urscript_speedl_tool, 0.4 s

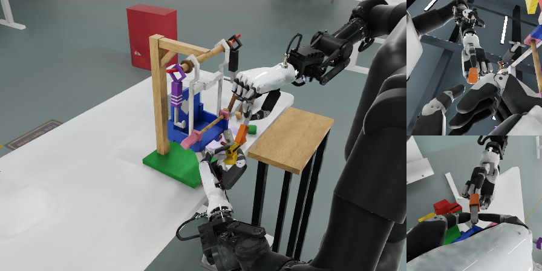R 109 451 760, -43 75 -50, -62 -65 -44, 10, tips -4 114 201, -6 148 205, -16 119 142, -33 121 143, -50 129 144. L 73 504 710, 43 -66 62, -70 19 69, 27, tips 41 107 199, 44 158 202, 41 120 137, 59 123 134, 77 131 132. Camera 686, 1 55 84, 100 -1 0

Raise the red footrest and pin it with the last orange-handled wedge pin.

speedl(in_tool([0.000, 0.001, 0.001, 0.00, 0.00, 0.00]), a=5) # right
rq_move(255) # right
set_thumb([0.000, 0.000, 0.000]) # right
set_index([0.000, 0.000, 0.000]) # right
set_middle([0.000, 0.000, 0.000]) # right
set_ring([0.000, 0.000, 0.000]) # right
set_little([0.000, 0.000, 0.000]) # right
speedl(in_tool([0.000, 0.000, 0.000, 0.00, 0.00, 0.01]), a=5) # left
rq_move(165) # left
set_thumb([0.000, 0.000, 0.000]) # left
set_index([0.000, 0.000, 0.000]) # left
set_middle([0.000, 0.000, 0.000]) # left
set_ring([0.000, 0.000, 0.000]) # left
set_little([0.000, 0.000, 0.000]) # left
